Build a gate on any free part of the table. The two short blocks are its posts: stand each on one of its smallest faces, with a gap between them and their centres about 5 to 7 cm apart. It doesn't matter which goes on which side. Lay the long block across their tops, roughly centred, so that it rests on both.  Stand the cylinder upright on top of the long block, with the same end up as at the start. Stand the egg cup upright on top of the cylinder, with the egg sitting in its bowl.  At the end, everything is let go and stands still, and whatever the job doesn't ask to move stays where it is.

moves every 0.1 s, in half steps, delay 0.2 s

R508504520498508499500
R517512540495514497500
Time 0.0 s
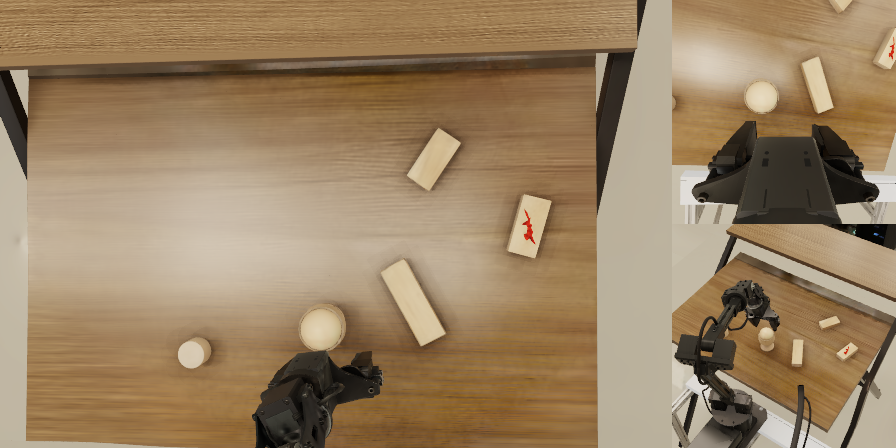C585 R483663220513596523402517486049

R526520558491522499500
R531528562487528498500
R528528555487526498500
R527528554487524501500
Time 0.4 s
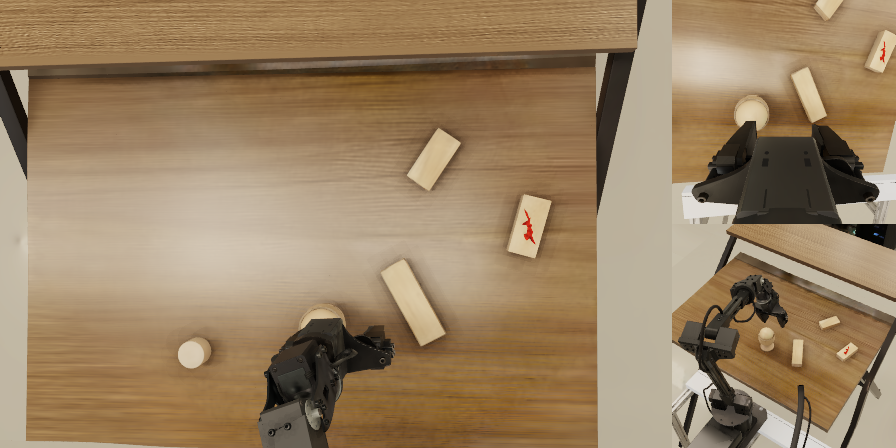C585 R487665229517597518402518496049

R528530559488526504500
R531530562491526503500
R531532562491526503500
R531532562491526506500
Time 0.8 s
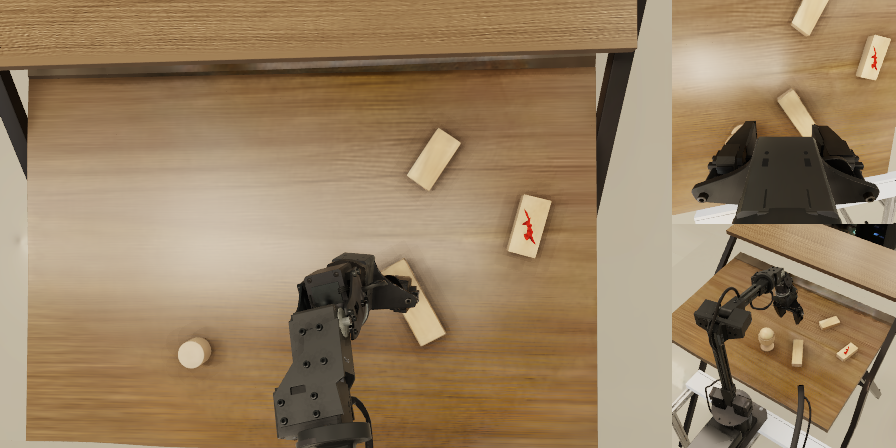C585 R492669240517598509402516511049

R532534564493528507500
R521524538495518504500
R519526539494516506500
R521528552494520508500
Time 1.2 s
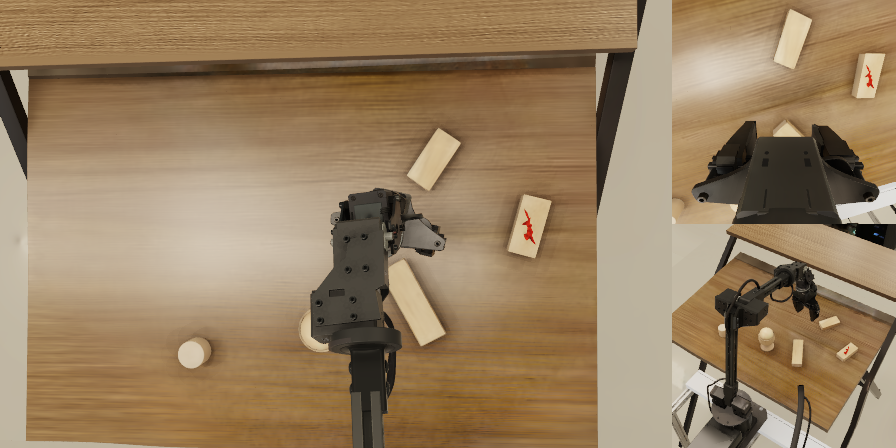C585 R498673251515599503404513525049

R528534559496524509500
R530538556495526511500
R526538551494524513500
R522536543493520510500
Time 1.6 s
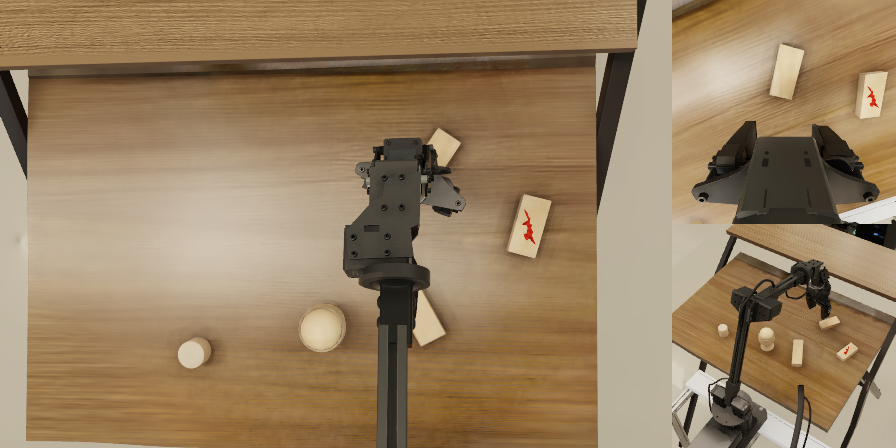C585 R502677262508600500408507538049

R512526525494512506500
R508524517496510507500
R505524518496512509500
R507528519494512508500
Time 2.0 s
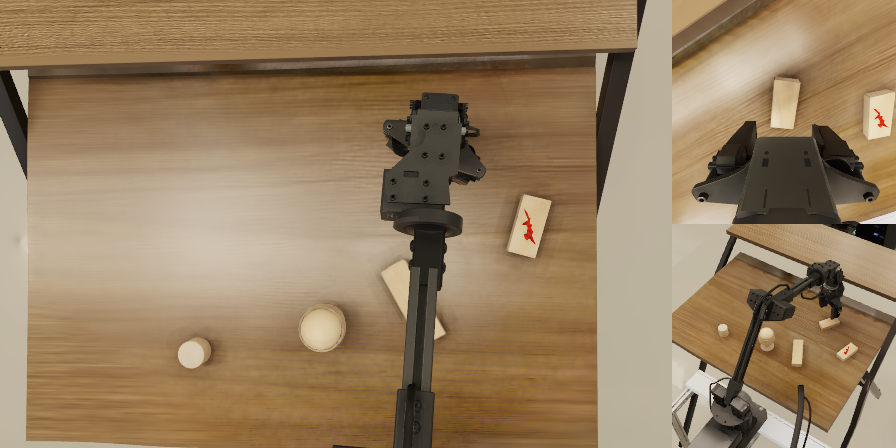C585 R505681269502600497411503546049

R507526514494510506500
R503524509495508504500
R501522506495506504500
R501522503495504504500
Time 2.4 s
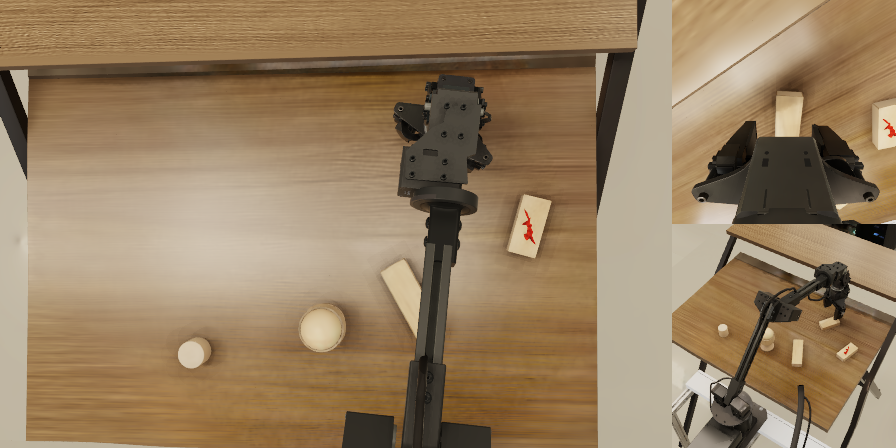C585 R506684272497600495414500552049

R501522503496504502500
R501522503496504502500
R499516502
R497510501
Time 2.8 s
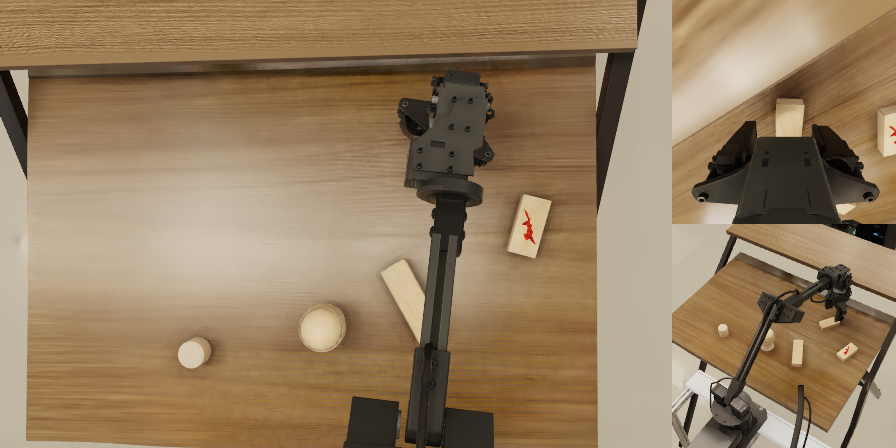C585 R507687273495600493415499553049

R498506499
R498506499
R498506499
R498506499
R498506499
R497504501
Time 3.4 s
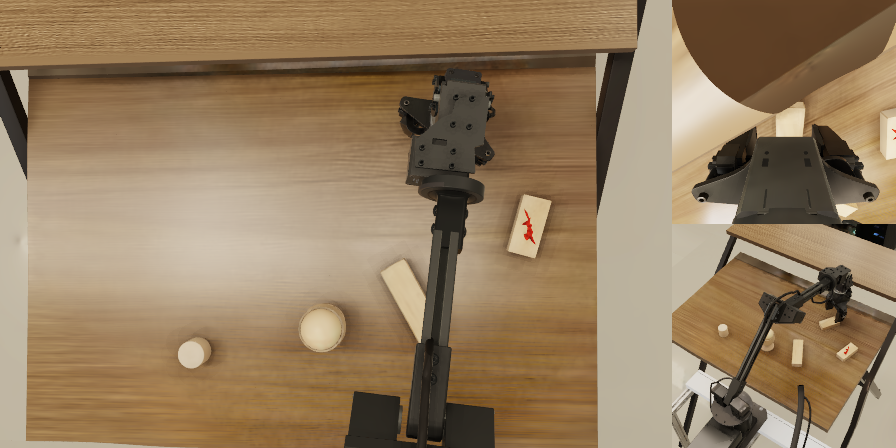C585 R507688273495600493416499554049

hold
hold
hold
hold
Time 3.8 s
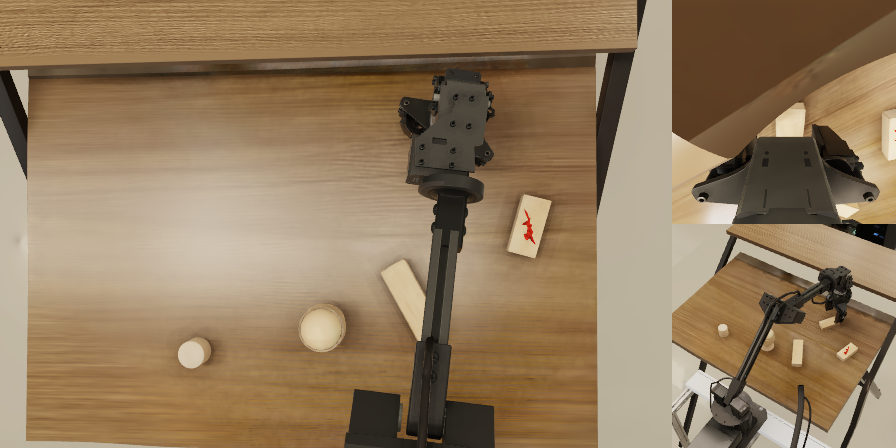C585 R507688273494600492416500554049

R500512500
R501522498
R499526497
R499524497
R499522497
R499522497498500499500
R501520498
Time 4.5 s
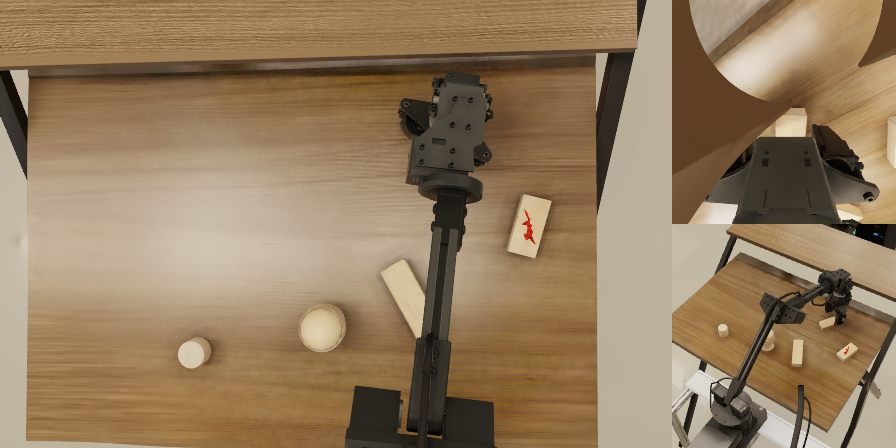C585 R507692273494600492416499554049

R499522497
R501518498
R499514497
R501510498
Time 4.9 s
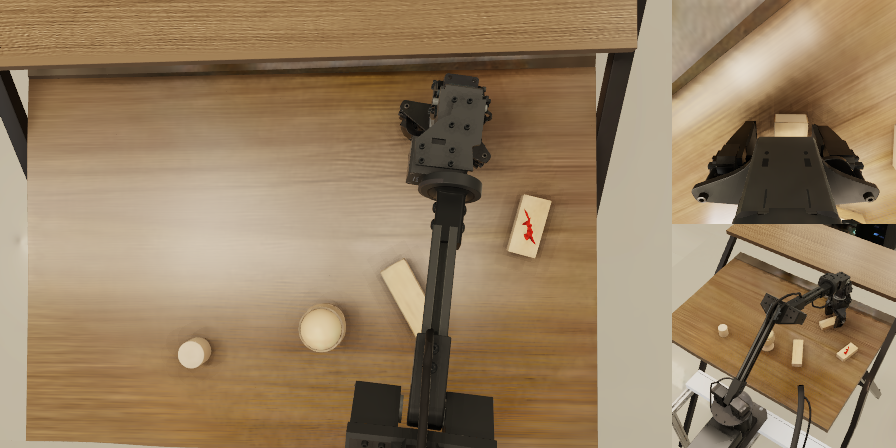C585 R507694273494600492416500555049

R500506500
R499506497
R501504498
R500504500500500500460
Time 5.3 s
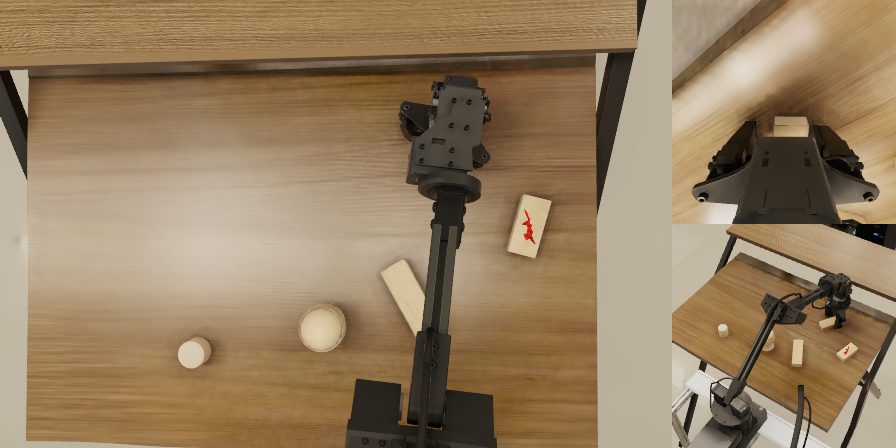C585 R507695273495600492416500555049

R500504500500500500460
R499504497500500500464
R498504499500500500471
R500502500500500500471
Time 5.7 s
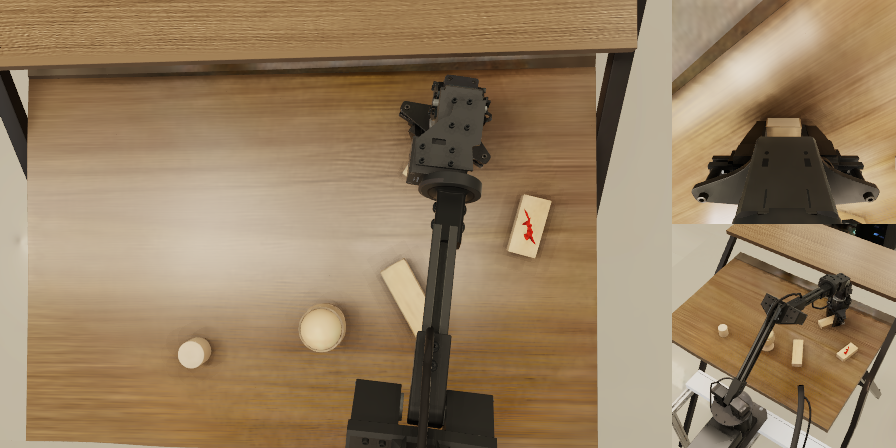C585 R507695273495600492416500555030

R500502500498500499472
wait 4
R494476501506496499490
R489452505509492497490
R491444503522488493490
R489442502533486491490
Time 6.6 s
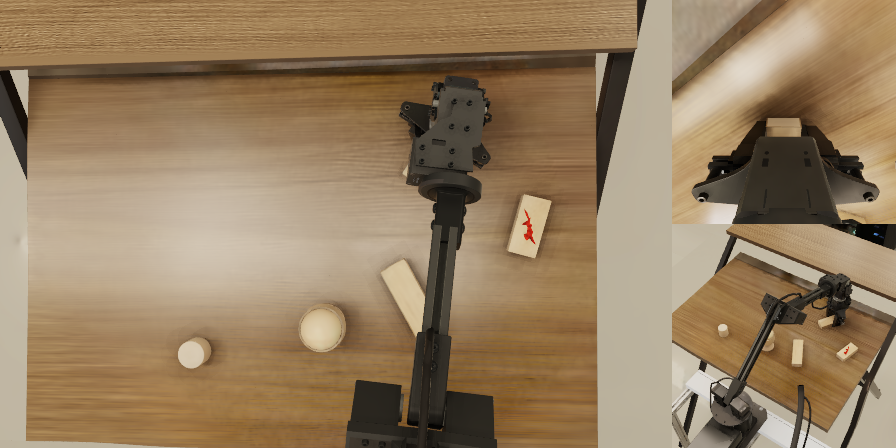C585 R507694272495600492416500555029

R487448498538484489490
R487454498541484489490
R483458496539482488490
R482460495539480488490
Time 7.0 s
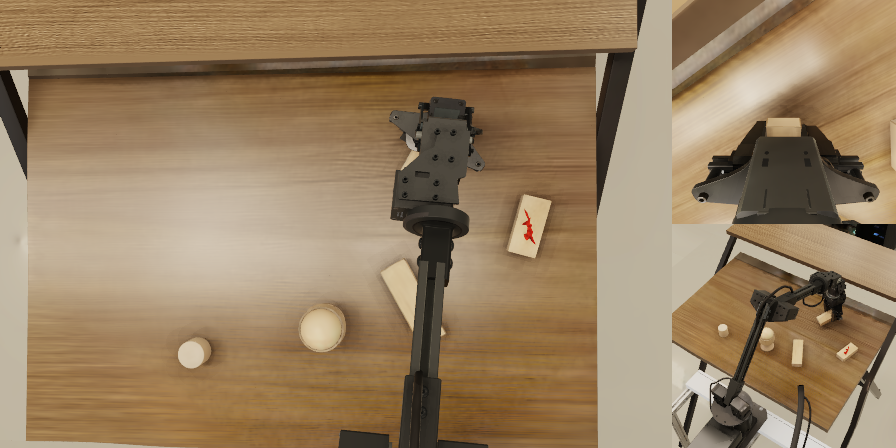C585 R505688272502598519412493546030

R482462495538480489490
R480464494538480489490
R479468491538480489490
R477470492538478489490
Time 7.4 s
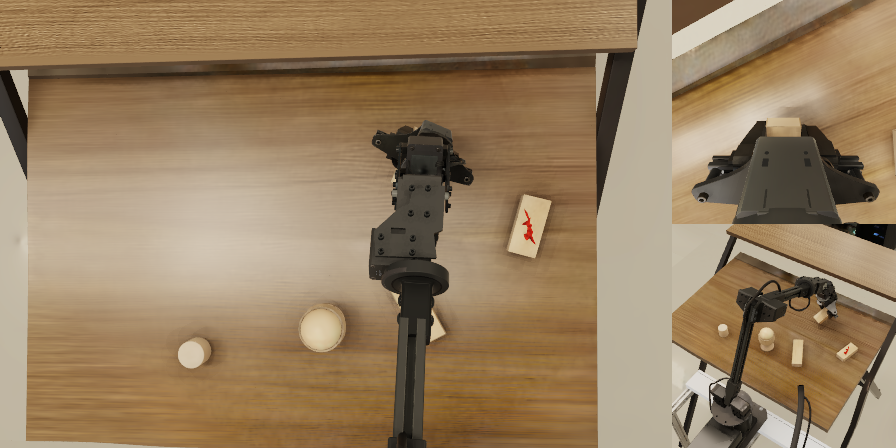C585 R502684272505591540407490535030

R477472492538478489490
R478474490538478489490
R474474488537478491490
R473476489537480491490
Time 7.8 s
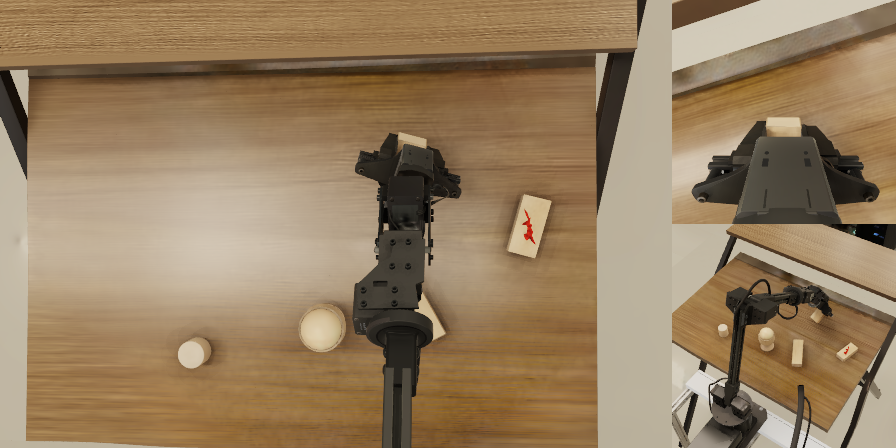C585 R499682270504578563403489520030

R473476489536480493490
R472480488536478493490
R474488488536478493490
R476498486535480494490
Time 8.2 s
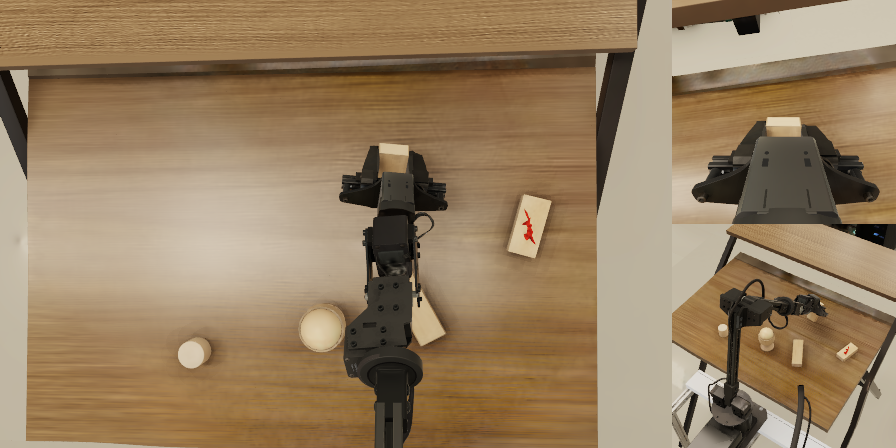C585 R494680269498560580400492504030

R476500486534480496490
R474500488534480496490
R483500489534484496490
R491502489533486498490
